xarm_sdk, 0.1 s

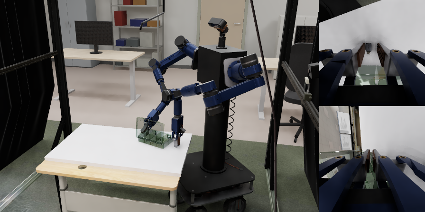R 454 -78 39, 72 61 -34, -22 -27 -94, 5. L 301 134 17, 0 1 -100, 77 64 1, 26. Camera 980 1676 882, -32 -88 -34, -94 34 0
right.set_servo_cartesian([454.4, -78.4, 38.9, -110.0, -3.3, -48.7])
right.set_gripper_position(57)
left.set_servo_cartesian([300.8, 134.2, 16.9, 179.7, -0.4, 130.1])
left.set_gripper_position(297)

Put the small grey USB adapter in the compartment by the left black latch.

right.set_servo_cartesian([452.1, -77.3, 38.2, -110.1, -3.0, -48.5])
right.set_gripper_position(0)
left.set_servo_cartesian([295.8, 131.1, 16.1, 179.9, -0.2, 129.9])
left.set_gripper_position(299)
